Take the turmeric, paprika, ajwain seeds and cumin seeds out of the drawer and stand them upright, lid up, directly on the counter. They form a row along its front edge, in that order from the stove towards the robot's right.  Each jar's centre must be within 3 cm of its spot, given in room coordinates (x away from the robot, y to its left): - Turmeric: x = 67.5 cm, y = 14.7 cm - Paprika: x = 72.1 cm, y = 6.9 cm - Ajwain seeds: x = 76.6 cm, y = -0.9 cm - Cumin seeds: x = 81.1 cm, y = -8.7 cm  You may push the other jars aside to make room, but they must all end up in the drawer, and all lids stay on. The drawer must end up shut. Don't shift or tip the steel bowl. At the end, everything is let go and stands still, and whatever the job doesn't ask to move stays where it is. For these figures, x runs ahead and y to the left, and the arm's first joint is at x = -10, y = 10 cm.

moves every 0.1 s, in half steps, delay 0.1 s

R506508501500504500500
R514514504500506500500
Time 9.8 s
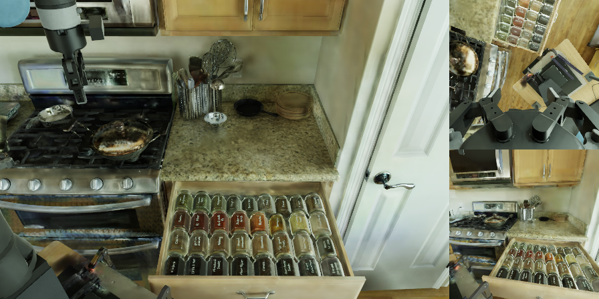C537 R416592424500600501529501404085

R533536509500516500500
R550558514500522500500
R578590520498536500500
R599614525498546500500
R623642531498558500500
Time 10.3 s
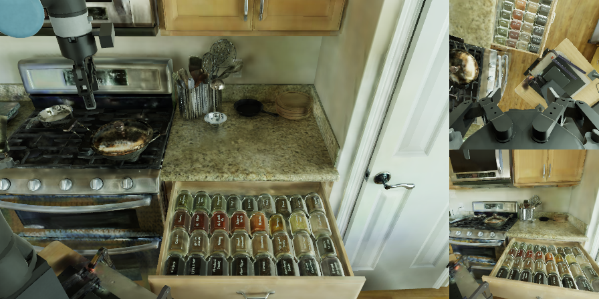C537 R424599427500600501518501402085

R638660535498566500500
R648674537498570500500
R654682538498574500500
R658686538498574500500
R658688538498576500500
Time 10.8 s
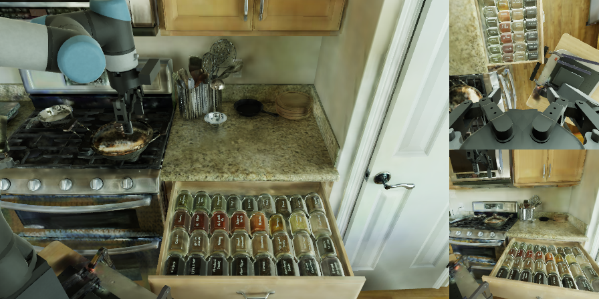C537 R446623433501600500483500401085

R658688540498576500500
R660688541498576500500
R660686541498576500500
R662686541498576500500
R662688541498576500500
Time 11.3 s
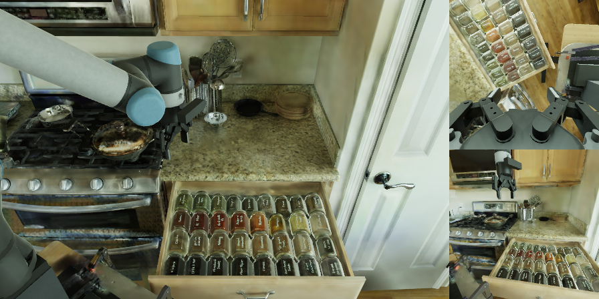C537 R470651439501600499446500416085

R662688541498576500500
R662688541498576500500
R662688541500576500500
R662688541500576500500
R662688541498576500500
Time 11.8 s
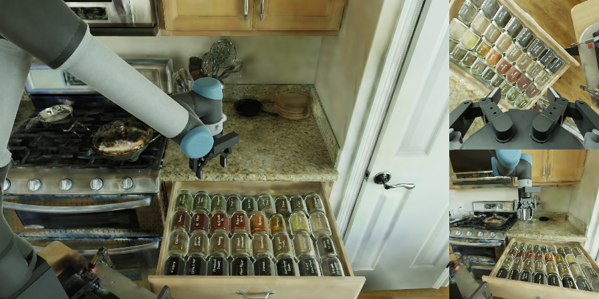C537 R495678446501600498418500443085

R658686540498576500500
R656684540498576500500
R642670536498572500500
R633658532498568500500
R611636527498558500500
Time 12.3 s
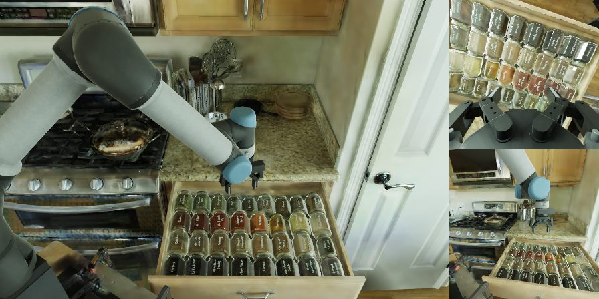C537 R519704453501600497402500478085

R596618523498550500500
R573594515500536502500
R555574510500526502500
R536552505500516502500
R520534503500508502500
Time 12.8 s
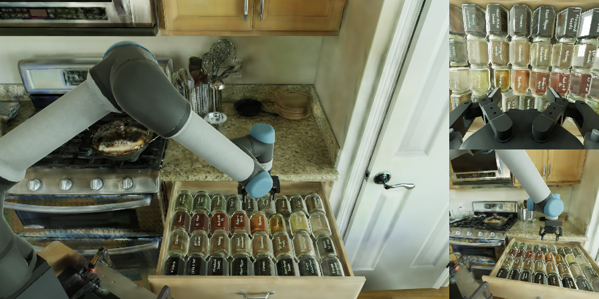C537 R532719456500600497400500499085

R510522500
R502514498
R498510498
R496508497
R496508497
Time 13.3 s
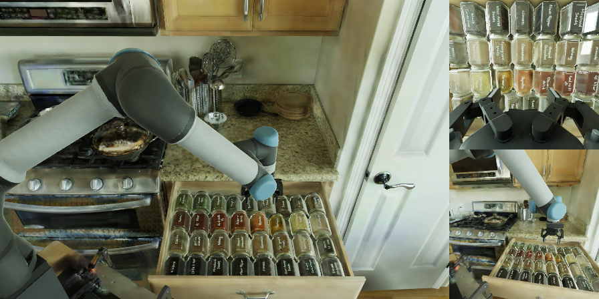C537 R533721456500600497400500501085

R496508497
R496506497
R496506497
R496504497
R496504497
R496504497
R496504497
R496504497
R496504497
R498504498
R498504498
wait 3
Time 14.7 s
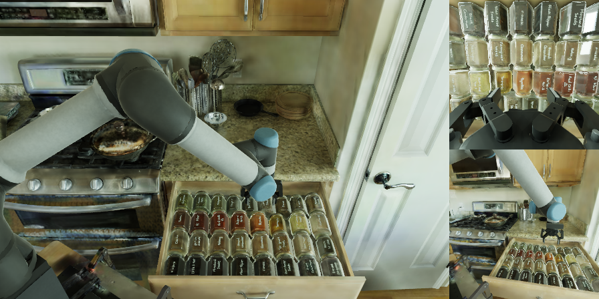C537 R533721456500600497400500501085

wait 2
R501510504498500500483
R501522508496500499483
R504552517490500498483
R506582525484500500490
R507614531480500499493
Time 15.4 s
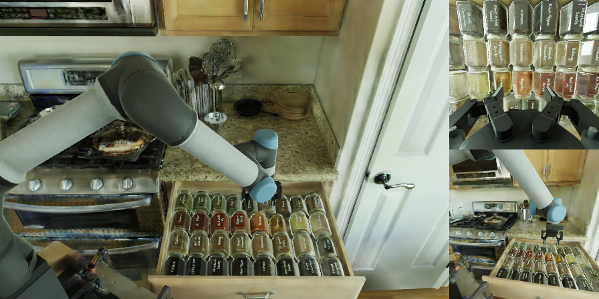C537 R533726457499600494400500501068

R509638536478500501500
R507642531478500499500
R506638525480500499500
R503618519486500500500
R500598512490500498500
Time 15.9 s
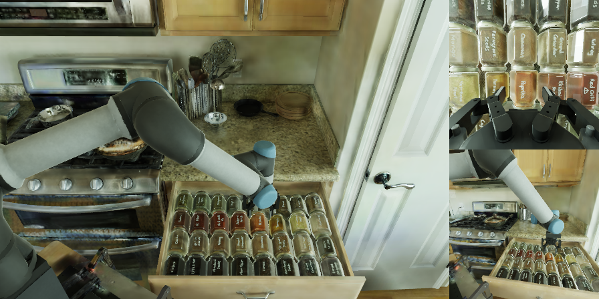C537 R534746461499599483400500502068

R501578508494500499505
R501564506496500499505
R505552505498500500510
R512544504500498500510
R514536504500498500507
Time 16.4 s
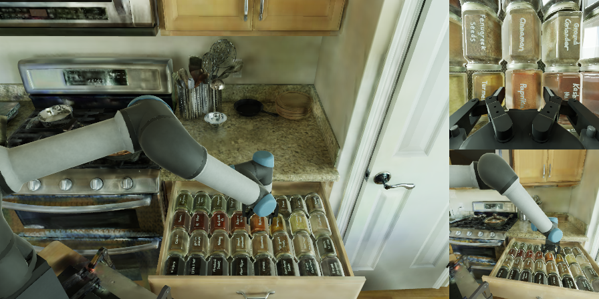C537 R535757461499598481400500502073

R514532504500498500505
R512526502
R510522502
R508516501
R506510501
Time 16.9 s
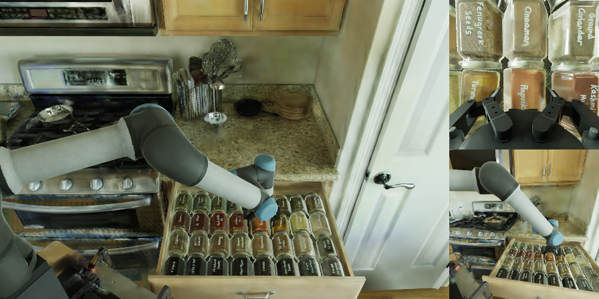C537 R536761462499598481400499501078

R504506501
R502504500
R502500500500500500460
R502500500500500500460
R502498500500500500460
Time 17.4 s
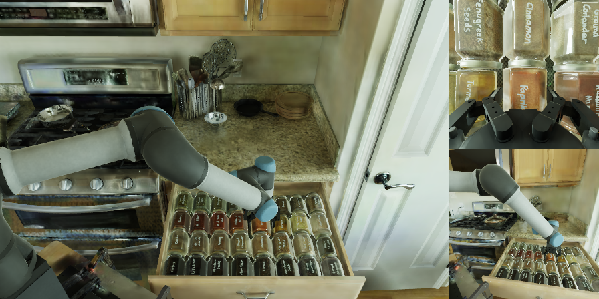C537 R537762462499598481400499501078

hold
R500494500500500500460
R500494500500500500460
R500494500500500500460
R500494500
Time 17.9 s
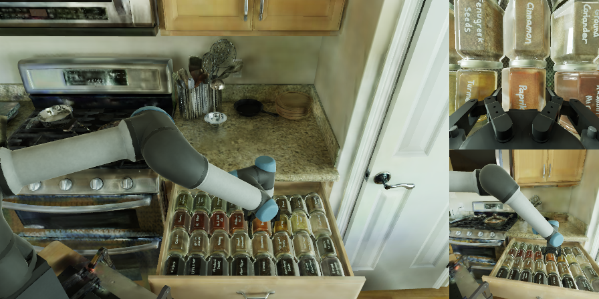C537 R537762462499598481400499501074

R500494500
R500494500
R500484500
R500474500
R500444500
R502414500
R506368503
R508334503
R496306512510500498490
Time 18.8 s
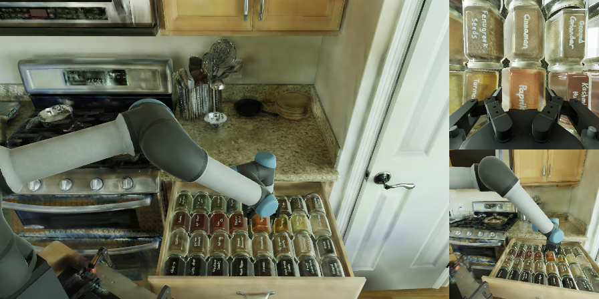C537 R536752461498598480400499501074

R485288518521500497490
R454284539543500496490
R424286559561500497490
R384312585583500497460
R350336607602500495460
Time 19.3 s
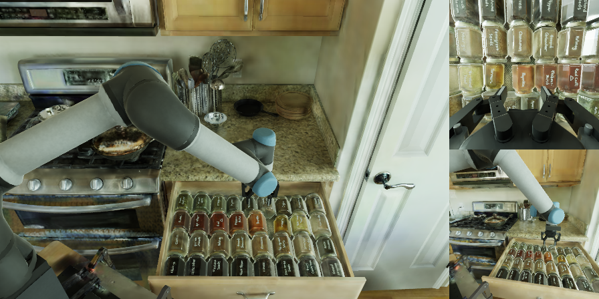C537 R529724466499600499400499501057

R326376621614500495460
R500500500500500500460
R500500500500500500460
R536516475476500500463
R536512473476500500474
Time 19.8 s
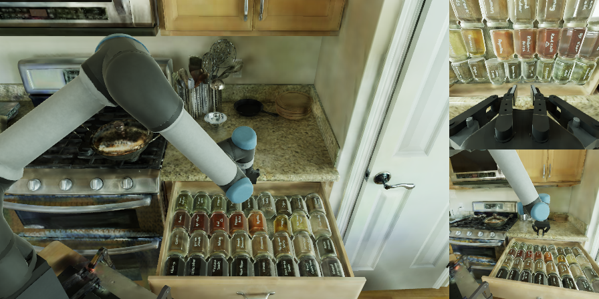C537 R517715475500596527400499502012

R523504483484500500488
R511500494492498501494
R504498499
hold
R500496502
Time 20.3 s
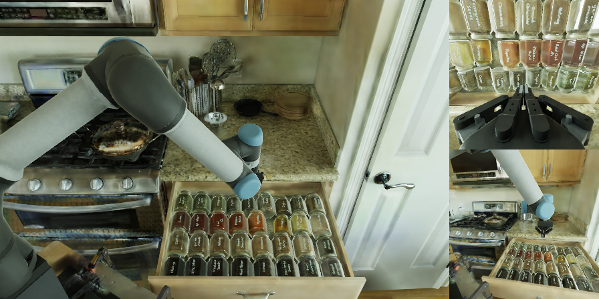C537 R520716473499598521400499502001

R500496502
R500496502
R500496502
R509508497496500499540
R516518490490500498540
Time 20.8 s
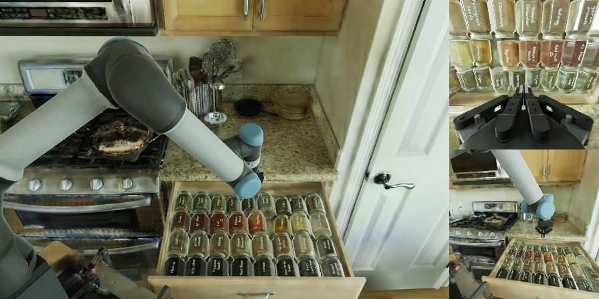C537 R520716473499598520400498501001

R538550474476500498540
R557580456464500499540
R574616442452500499540
R585644432443500499540
R581654431441500499537
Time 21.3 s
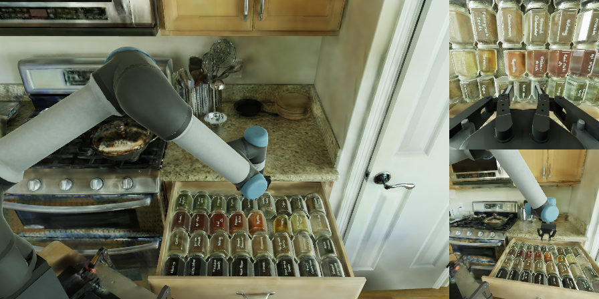C537 R528726467499600504400499501041

R575658435439500499537
R554642450449500500531
R534628463460500500518
R518604474474500500505
R506588485486500500500
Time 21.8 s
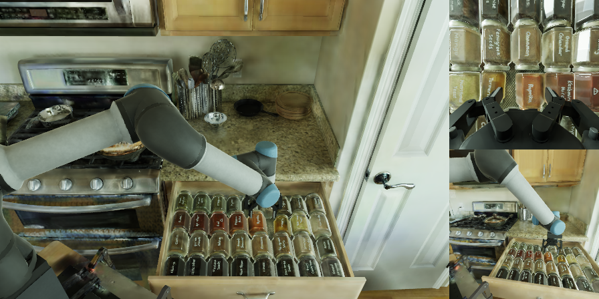C537 R537747460500597477400500501078

R504572488492500501500
R505562493
R505554495
R507546495
R507540495
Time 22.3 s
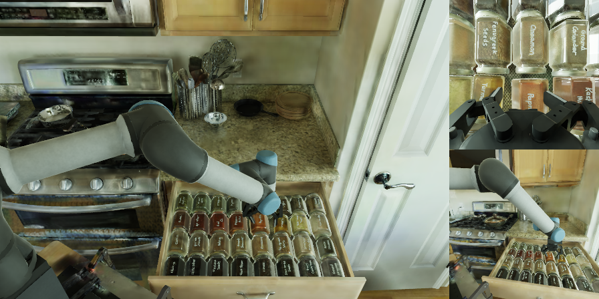C537 R538756459500597474400500501078

R507534495
R500500500
hold
R494490497
R494488497
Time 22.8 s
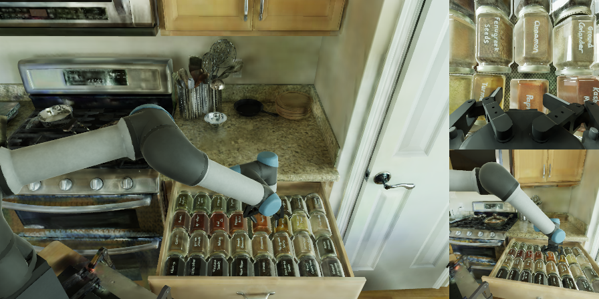C537 R539757459500597474400500500078

R496488497
R498490500
R500492500
R502492500
R502494500
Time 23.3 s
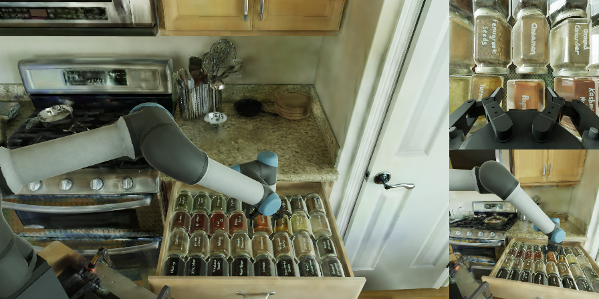C537 R538756459499596474400499501078

R502494500
hold
hold
hold
hold
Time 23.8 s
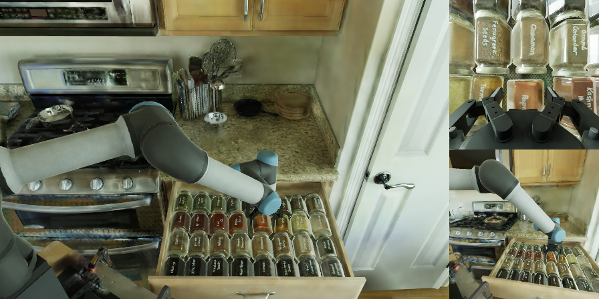C537 R539756459499597474400500501078

hold
R501500508502500498500
R498502514504500499500
R495502519508500499500
R490502525510500500500
R490502523510500500500
R490506523510500500500
R490510525508502499500
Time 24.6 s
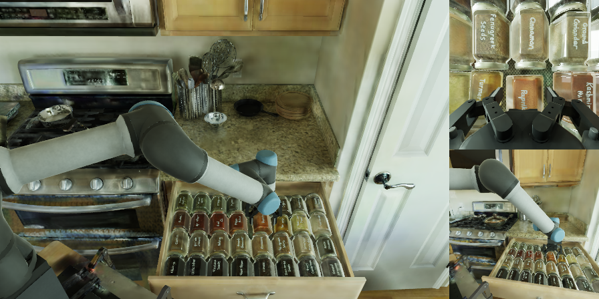C537 R538756462500598478400500501078

R493516519506500499500
R494520513
R495526507
R493530503
R494530501
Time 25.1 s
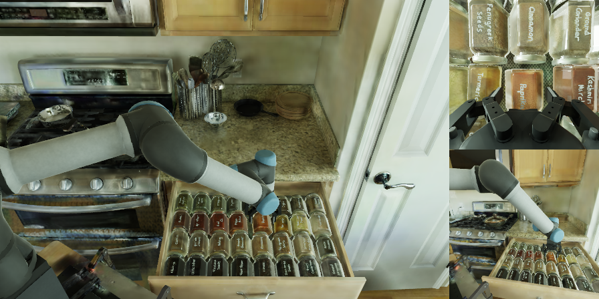C537 R538757464501598481400501501078

R494528501
R492524499
R492520499
R492516499500500502460
R492514499500500502460
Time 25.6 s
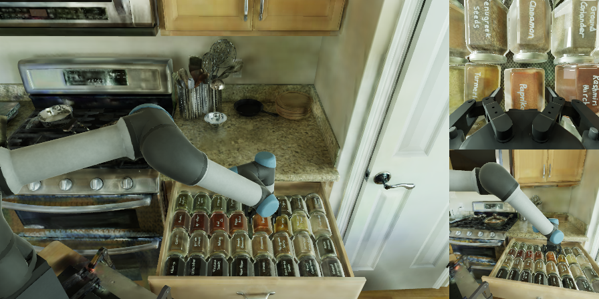C537 R538759464501598481400501501078

R492512499500500502460
R492512499
R490514497500500502460
R490514497500500502460
R490514497500500502460
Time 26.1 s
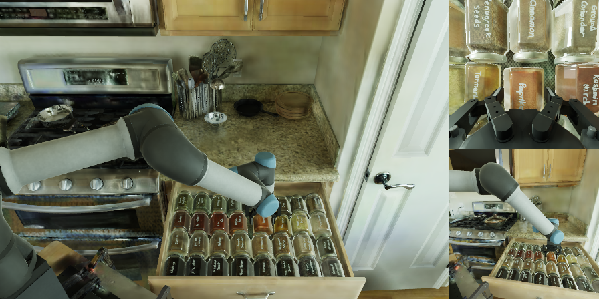C537 R538759465501598482400501501073

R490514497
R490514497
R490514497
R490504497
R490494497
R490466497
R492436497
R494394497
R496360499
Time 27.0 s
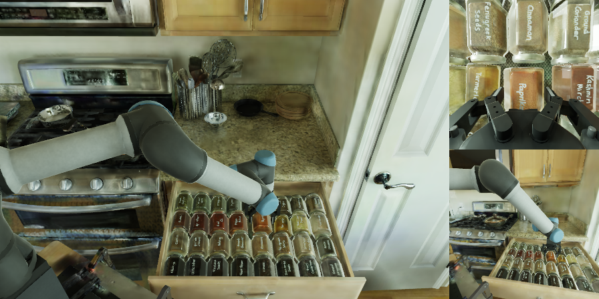C537 R537754464500598482400501502073

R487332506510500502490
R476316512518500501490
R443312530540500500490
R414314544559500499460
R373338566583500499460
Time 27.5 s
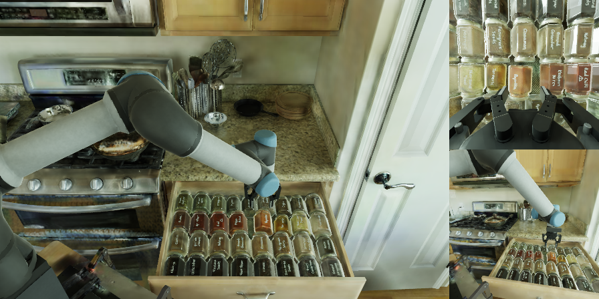C537 R533728467500600492400500502053

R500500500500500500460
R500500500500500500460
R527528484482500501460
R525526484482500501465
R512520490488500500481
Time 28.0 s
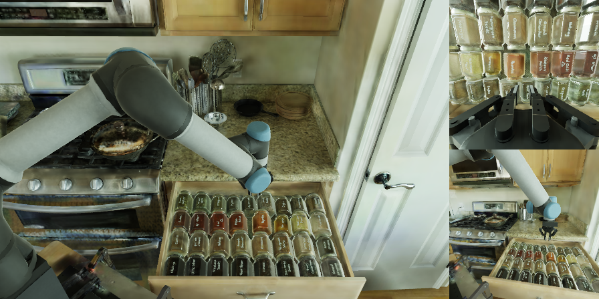C537 R529721469501600503400501502009

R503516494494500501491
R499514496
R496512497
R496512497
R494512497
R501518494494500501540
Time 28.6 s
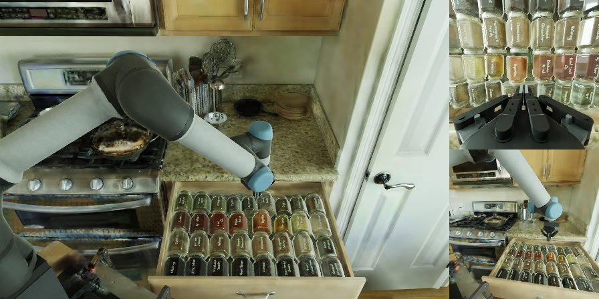C537 R530722469501600501400501502001

R508524489491498503540
R525544480481498503540
R539562470473498502540
R546590463465498503540
R549610459461498502540
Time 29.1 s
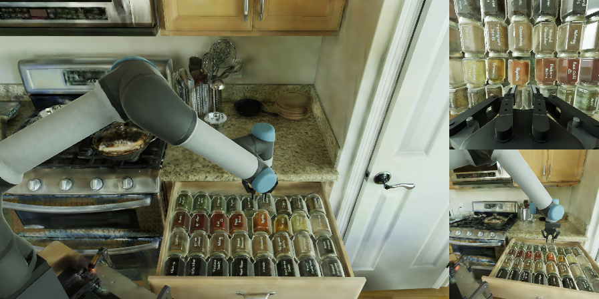C537 R534727466500600492400500502041

R536626465465498503533
R525634471471498502533
R511628479479500503527
R502622486488500502514
R498608490492500501500
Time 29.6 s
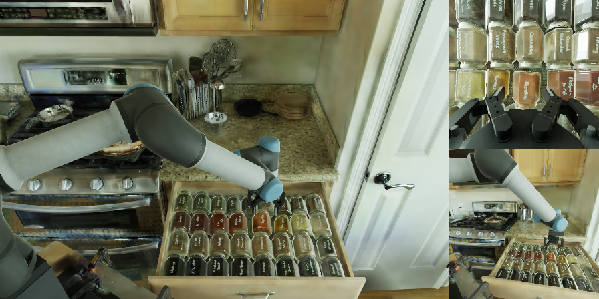C537 R539744462500597477400500501074

R495596493
R493578495
R493564495
R490546497
R488534498
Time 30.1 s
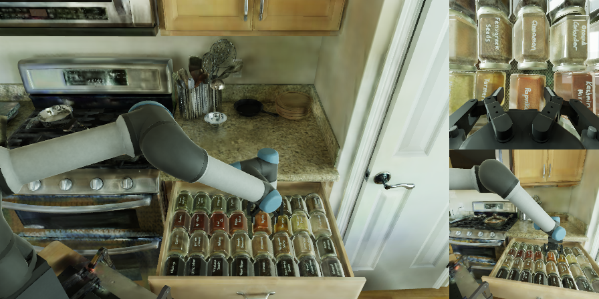C537 R539755461500597476400500501074

R486522498
R484516498
R486512498
R488510498
R492506499
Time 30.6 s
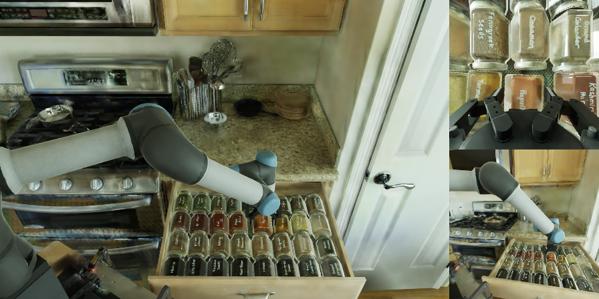C537 R538758461500597476400500501074

R496504499
R496504499
R498502502
R498502502
R498502502
R498502500
R498502500
R498502500
R498502500
R498502500
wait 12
R498502502502500500500
R497502506504500501500
R495500509508500501500
R500500500500500500500
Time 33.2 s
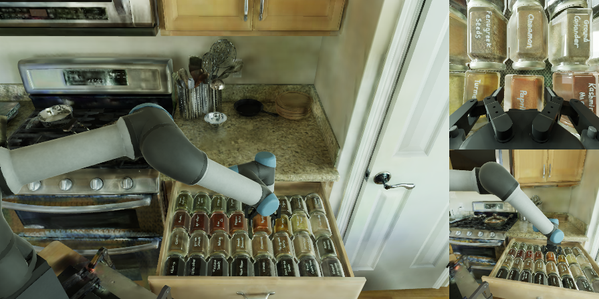C537 R537758461500597476400500501074

R500500500
hold
hold
hold
hold
